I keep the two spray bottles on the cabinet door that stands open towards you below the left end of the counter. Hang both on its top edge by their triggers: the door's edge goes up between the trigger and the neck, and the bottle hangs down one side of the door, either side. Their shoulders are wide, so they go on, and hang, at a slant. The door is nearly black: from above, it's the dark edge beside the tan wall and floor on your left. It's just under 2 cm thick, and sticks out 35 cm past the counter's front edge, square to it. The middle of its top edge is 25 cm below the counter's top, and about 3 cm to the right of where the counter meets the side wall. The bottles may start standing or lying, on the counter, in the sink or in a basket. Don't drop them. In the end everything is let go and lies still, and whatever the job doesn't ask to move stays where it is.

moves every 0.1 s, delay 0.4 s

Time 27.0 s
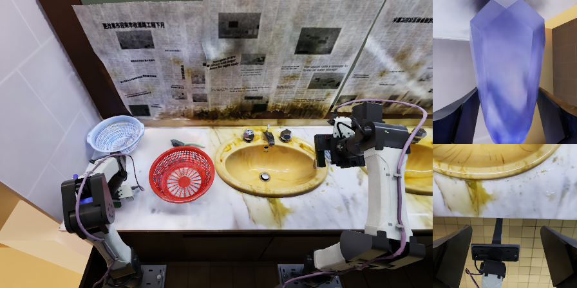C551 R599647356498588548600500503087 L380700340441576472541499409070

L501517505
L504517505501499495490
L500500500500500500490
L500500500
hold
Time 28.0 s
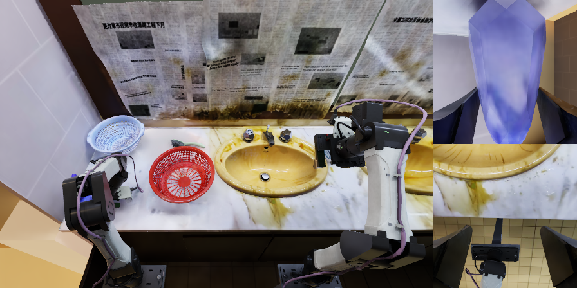C551 R599647356498588548600500503087 L378700341437572471540498409070

hold
hold
hold
L502498500
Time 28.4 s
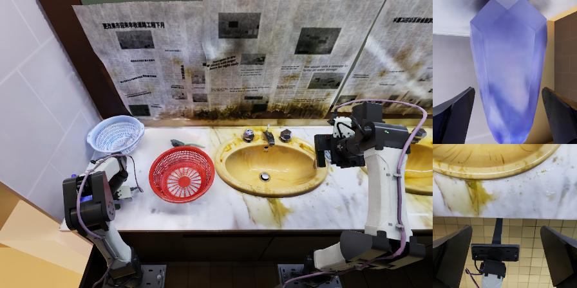C551 R599647356498588548600500503087 L378700341437572471540499409086

L504496501
L506493502
L508491502
L510488503
L511485506
L511484506
L511484505
L514483504
L516481505
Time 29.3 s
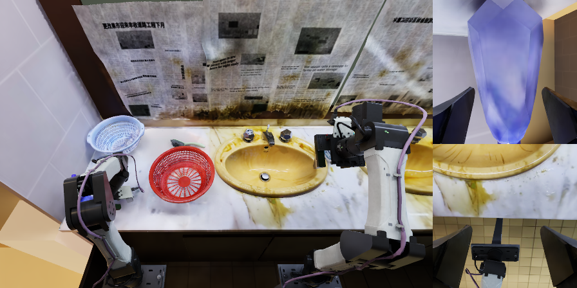C551 R599647356498588548600500503087 L380699341437571470540497408086

L520476506
L524472506
L526466502503498497500
L526462496505498496500
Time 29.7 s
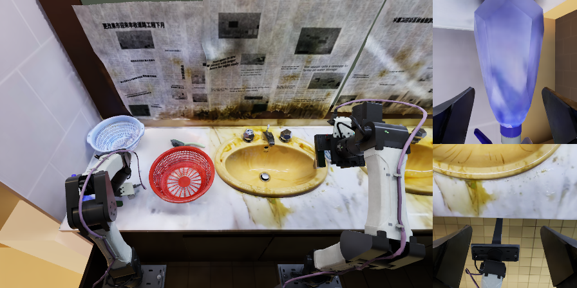C551 R599647356498588548600500503087 L382695343436571471540499408086

L526456486511497494500
L526446480518497492500
L526441475525496489500
L526443473529494486500
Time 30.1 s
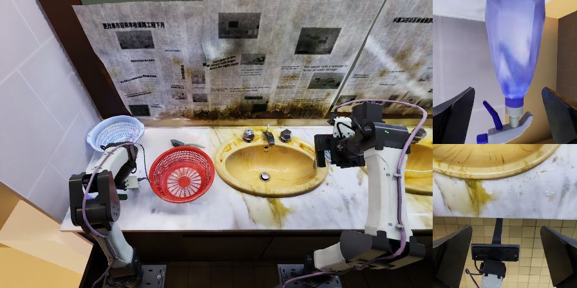C551 R599647356498588548600500503087 L388688347435571474538501408086

L524453471529492484500
L524462471528491483500
L522470472527489482500
L520474473528488481500
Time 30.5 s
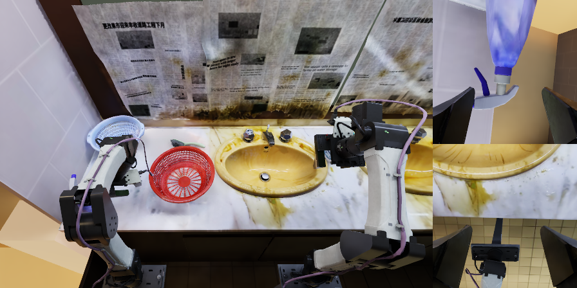C551 R599647356498588548600500503087 L394674343439578486540515410086

L516478475528485480500
L515480478529484480500
L513484483528482480500
L513486487528482480500
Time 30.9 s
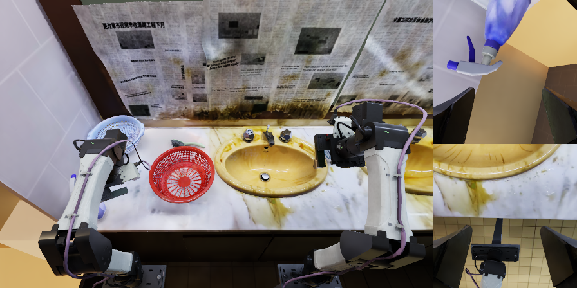C551 R599647356498588548600500503087 L399663336449586504549533419086

L510489492528480480500
L508489496528480481500
L505491500528479482500
L501492505529479483500
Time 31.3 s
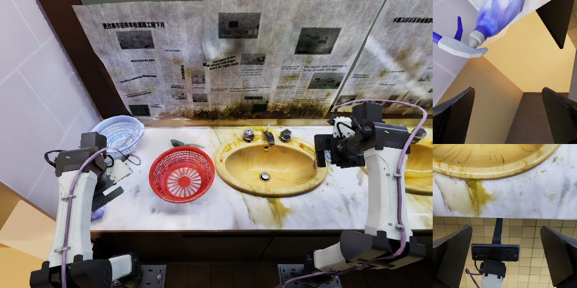C551 R599647356498588548600500503087 L400659327460590516568541438086

L497494509529479484500
L493497511529479485500
L489501514528479485500
L484502516529480486500
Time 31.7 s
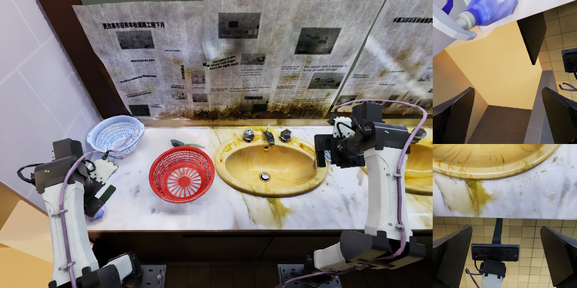C551 R599647356498588548600500503087 L399659321469592523586538465086

L480502521529482488500
L478502526528485489500
L478501533527490490500
L478501538526492490500
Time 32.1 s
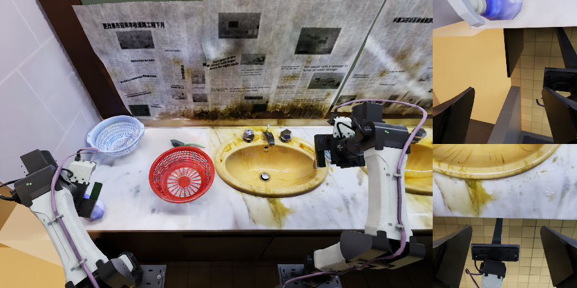C551 R599647356498588548600500503087 L394661318474591532596528497086

L481500540523495491500
L485497539522497493500
L490493535519499495500
L493491529517500497500
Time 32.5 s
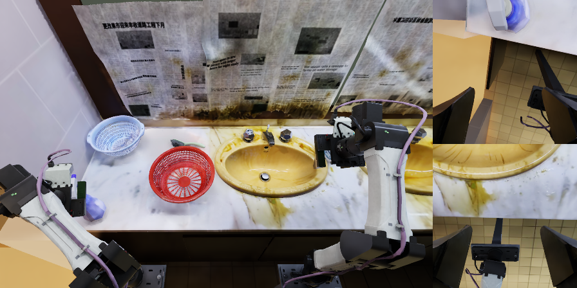C551 R599647356498588548600500503087 L387666318477588541597516520086

L496489523514501499500
L497489519512501500500
L498489516511501501500
L499489514510501501500
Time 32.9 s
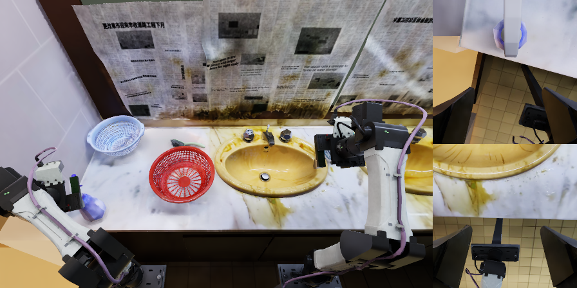C551 R599647356498588548600500503087 L382670325482585550596504528086

L499490513509501501500
L500489513509501501500
L500490511508501501500
L500492508506501501500
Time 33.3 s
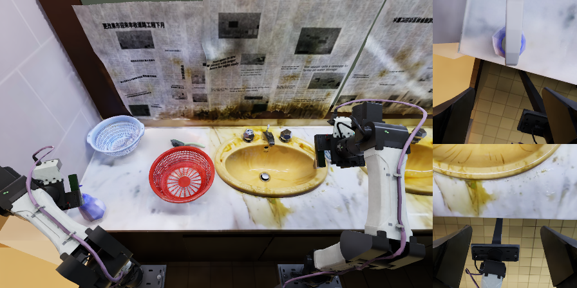C551 R599647356498588548600500503087 L381670327483583553596501528086

L501494504504501501500
L501496501
L501497499
L501498499
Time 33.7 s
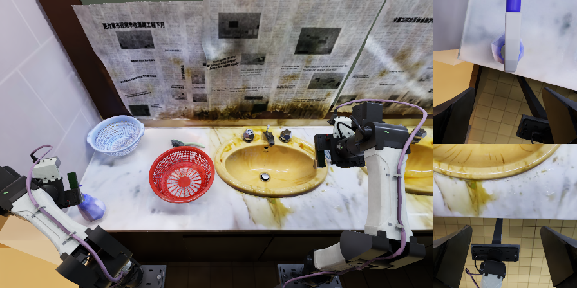C551 R599647356498588548600500503087 L381669330483580557596500528086

hold
hold
hold
hold
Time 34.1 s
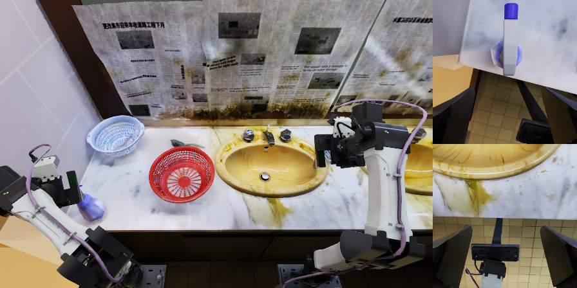C551 R599647356498588548600500503087 L381668331484578560596499527086

L499510505500501501484
L497520511501501502484
L496524516501501502489
L493520519501501503500
L491510517501500504500
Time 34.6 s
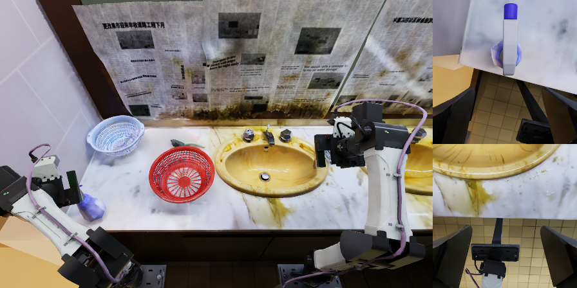C551 R599647356498588548600500503087 L381667331483578560596500527083

L490509515501499503500
L490511512
L491514511
L492513509
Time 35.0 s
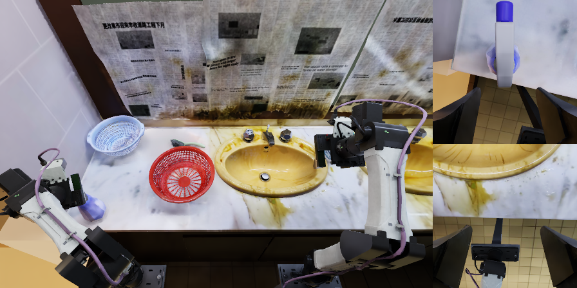C551 R599647356498588548600500503087 L381675334485577561597499526070

L493513509497499501500
L494512508497499501500
L494513508497499501500
L494512506497499500500
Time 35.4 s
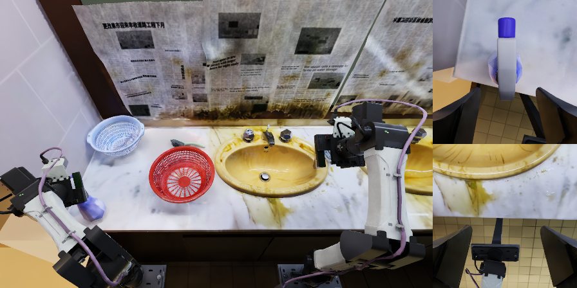C551 R599647356498588548600500503087 L380676337483576563597500526070

L494511505497499500500
L494510505
L495509504
L496509503497499500473
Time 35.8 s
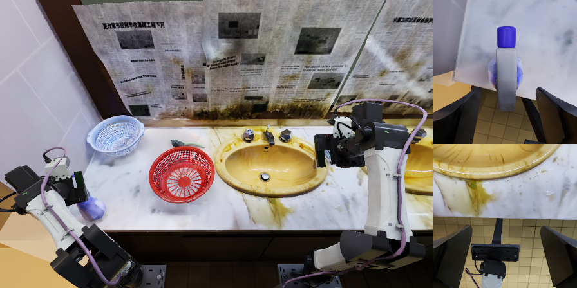C551 R599647356498588548600500503087 L380678339483576563597500526070

L496508502497499500473
L497508502497499500483
L497507501
L498505501
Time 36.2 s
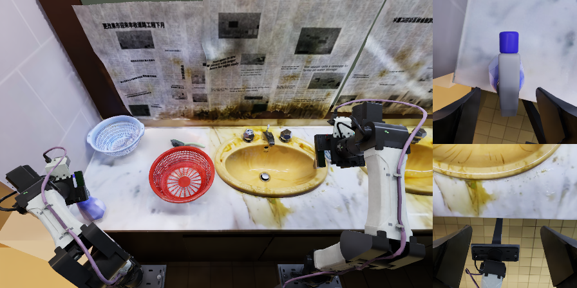C551 R599647356498588548600500503087 L379679340483575563597500526065

L498502500
L500500500500500500460
L500500500500500500460
L500500500500500500473
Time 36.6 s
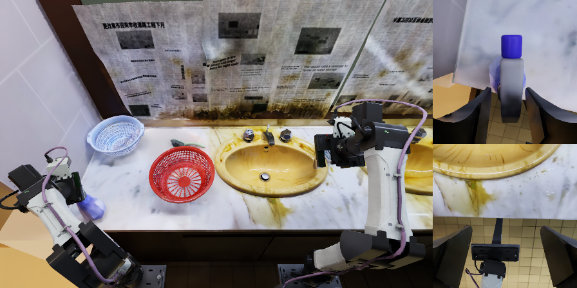C551 R599647356498588548600500503087 L378681340483577562596501526043

L501500500500501500473
L501500500500501500473
hold
hold
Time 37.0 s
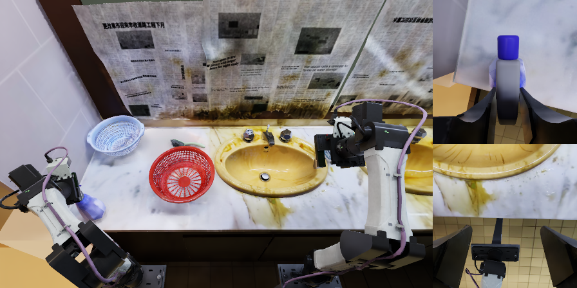C551 R599647356498588548600500503087 L378681340482577561596501527027

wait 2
L500497500
L500494500
L500489500
L500484500
L501476498
L501468496501499501490
L502462490502497504490
L501456486503496507490
L502454473503492510490
L503451460504488514490
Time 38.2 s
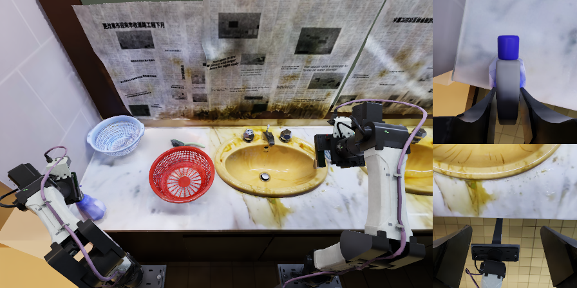C551 R599647356498588548600500503087 L378681340484578560596500527028

L500453447502483517490
L498460441500480519490
L492477437496477517490
L488492435493475514490
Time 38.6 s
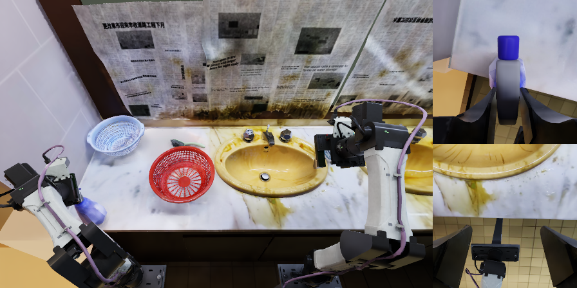C551 R599647356498588548600500503087 L381677334483582555595499531028

L484507437491473511490
L481514440491473510490
L479519446492474509490
L474519450494474509490
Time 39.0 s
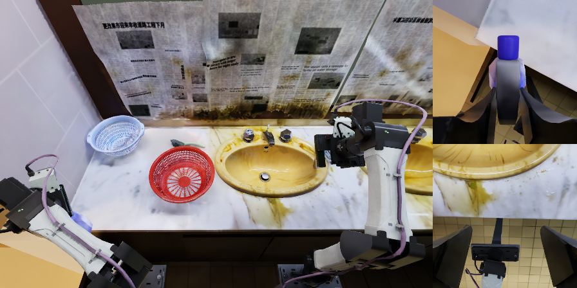C551 R599647356498588548600500503087 L381668316461579548586512550028

L469520456495475509490
L466522458496475509490
L464525461497477507490
L463529462497477505490
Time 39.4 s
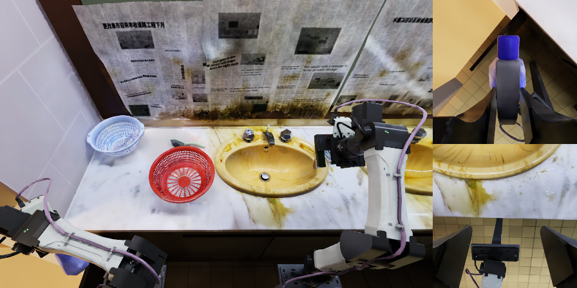C551 R599647356498588548600500503087 L381680297454585526569516570028

L464530465498479504490
L466530466498480504490
L469529466498482504490
L471530466498483504490
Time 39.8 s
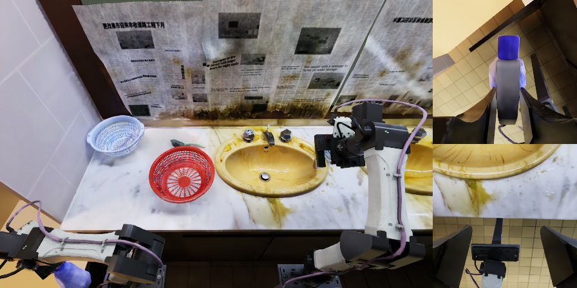C551 R599647356498588548600500503087 L378695285455589511552516584028

L475529466499484503490
L478530466499485503490
L483528468499486502490
L486528471500487502490
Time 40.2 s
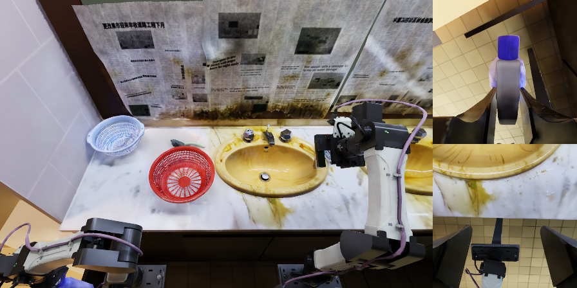C551 R599647356498588548600500503087 L374711276462593503537512592028

L489527474500488501490
L491528475500489501490
L492527477501490501490
L493528478501491501490
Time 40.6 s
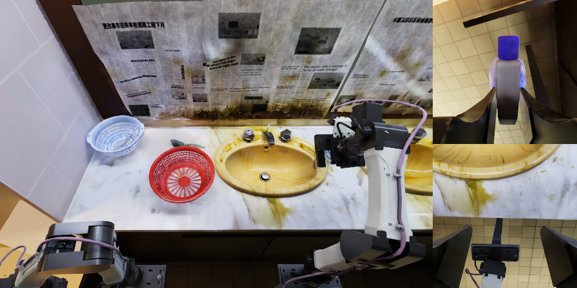C551 R599647356498588548600500503087 L373724267468595499524509597028

L492528481501492501490
L491529483502493501490
L490530486502494502490
L489530486502494502490
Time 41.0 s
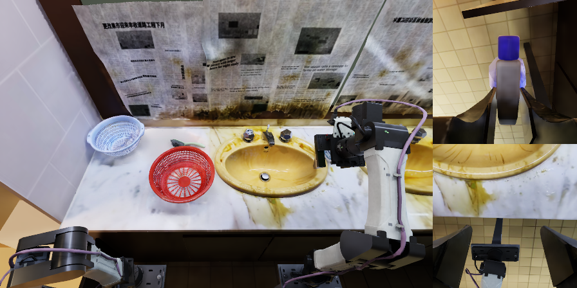C551 R599647356498588548600500503087 L374736261473596498514506599028

L486529488501495503490
L484529489501495504490
L480529489501495504490
L477528488501495505490
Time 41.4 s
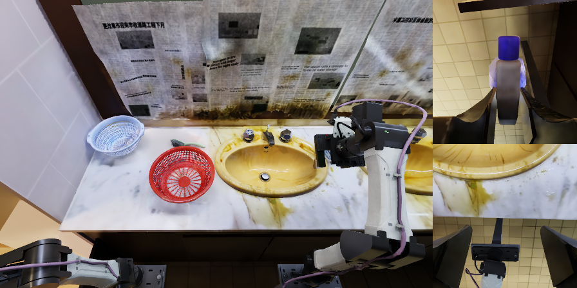C551 R599647356498588548600500503087 L375747257477597499508503600028

L474528488500495506490
L474528489500495506490
L476526491500495506490
L479523493500495505490
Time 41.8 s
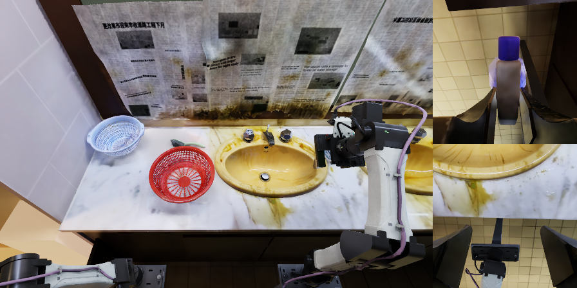C551 R599647356498588548600500503087 L376760256480598501505500600028

L482516494500496504490
L484511495500496504490
L486505495500497503490
L489501496500497503490
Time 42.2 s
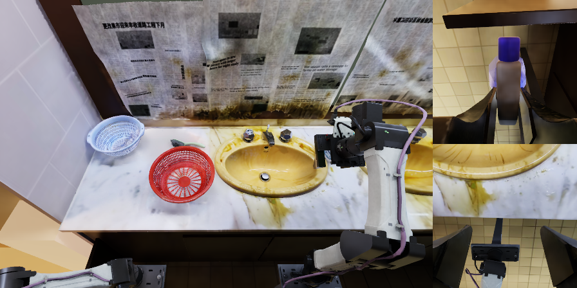C551 R599647356498588548600500503087 L372770255478597500503500600028

L491499496
L492499497
L494499497
L494499498
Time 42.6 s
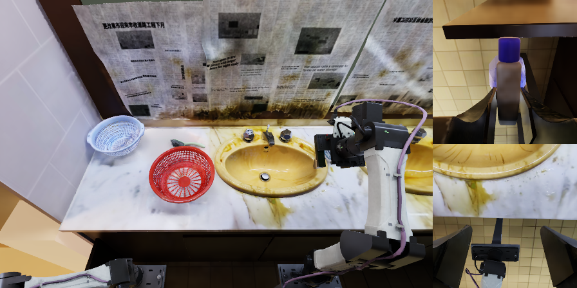C551 R599647356498588548600500503087 L370774254476597500501501600028

L495499498
L497500499
hold
L503501502
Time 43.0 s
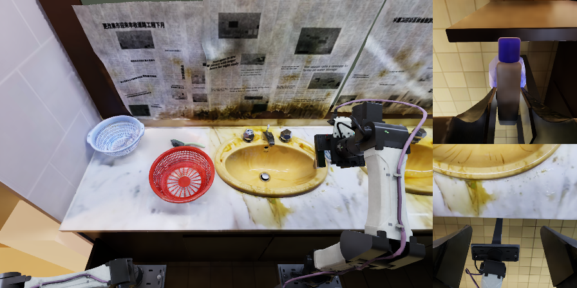C551 R599647356498588548600500503087 L368774253474597499500501600028

L503501502
L502500501
hold
hold
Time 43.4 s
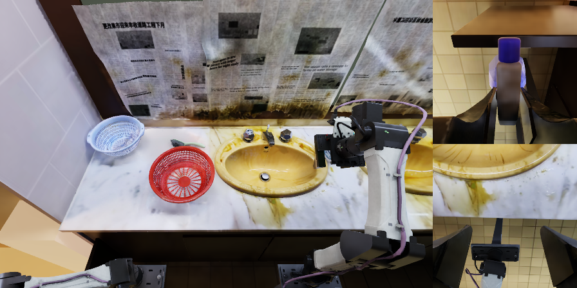C551 R599647356498588548600500503087 L367774253473596498499501600028

L499501500
L496503500500500498490
L495503500
L493504500
L494504500
L495504501
L495504502499500498490
L495504502
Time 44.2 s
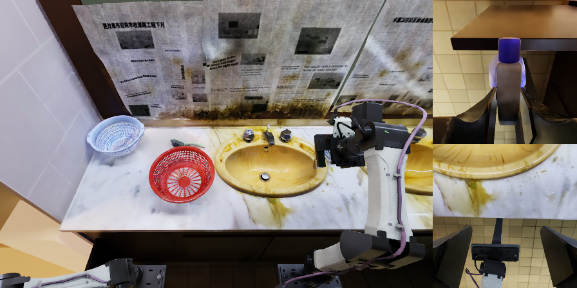C551 R599647356498588548600500503087 L365775252474596499498500600028

L495504501
L496505500499499498490
L498506500498499497490
L499506500498499497490
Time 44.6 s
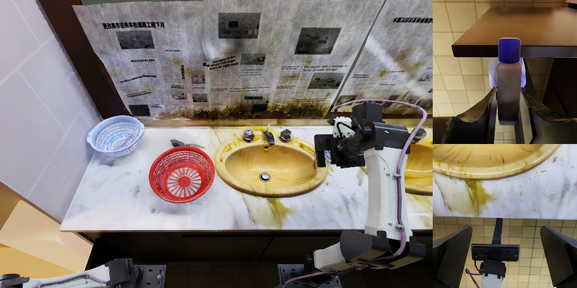C551 R599647356498588548600500503087 L363776252474597499498500600028

L500507500
L502508499
L502508498
L501508498
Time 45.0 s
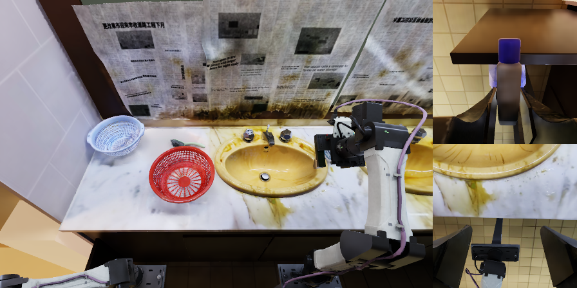C551 R599647356498588548600500503087 L361778253474597500497499600028

L500508497497500501490
L498506497497500502490
L498507496497500503490
L499508496497500504490
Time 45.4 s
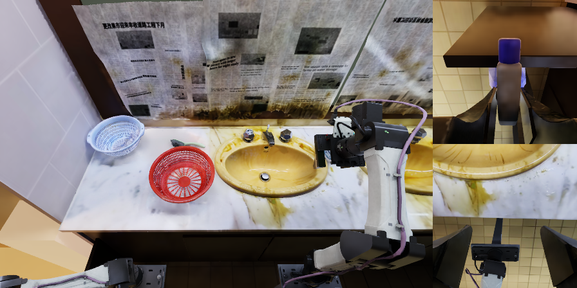C551 R599647356498588548600500503087 L362780254476597501497498600028

L499507496497500504490
L500507497497500505490
L501507498498501506490
L502507498498501506490
